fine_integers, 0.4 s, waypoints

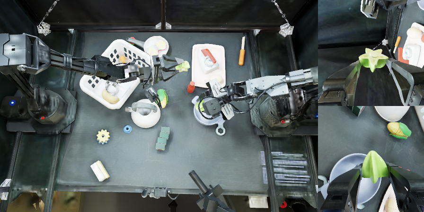R 4 -153 106, 1 59 -81, 82 46 34, 40. L 116 -63 212, 16 -98 -7, -1 7 -100, 45. Camera -279 -2 925, 32 2 -95, 2 -100 -1
364,-15333,10559,-12753,-24344,-8006,3976,11606,-6295,21201,-1821,22124,-20583,4512

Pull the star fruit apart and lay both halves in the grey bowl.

81,-16106,9157,-15546,-23261,-5301,0,11609,-6280,21201,-1828,22141,-20564,23
